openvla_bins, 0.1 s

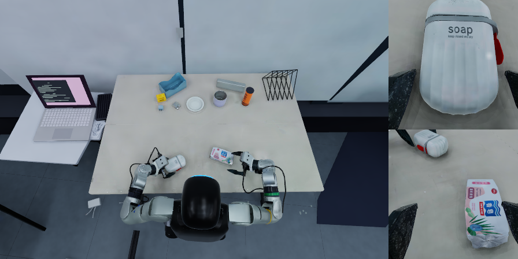R 181 158 1003, -86 -6 50, 32 -84 44, 82. L -125 191 1076, 69 -3 72, 47 77 -42, 82. Camera 1071, 0 -46 -89

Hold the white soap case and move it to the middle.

128 128 128 128 128 128 255 128 129 128 127 128 128 255
